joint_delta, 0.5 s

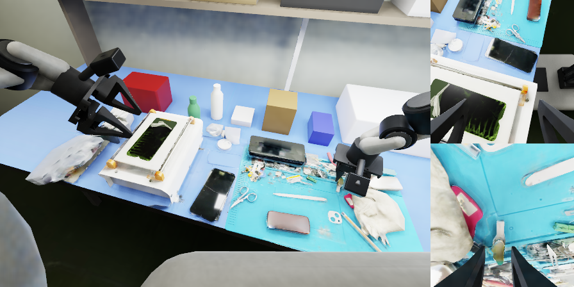R joints -77 63 -95 -91 -30 -31 -45, 401 -289 31, 0 -1 -100, 49 87 -1, 26. L joints -76 88 -76 -106 45 -8 -71, 402 232 233, 1 -70 -71, -100 0 -1, 69. Torso joints 559. Base. Camera 65 60 511, 70 0 -71, 0 -100 0

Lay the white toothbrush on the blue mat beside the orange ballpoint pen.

R516492499504490513512495 L500500500500500500500501 B500500500
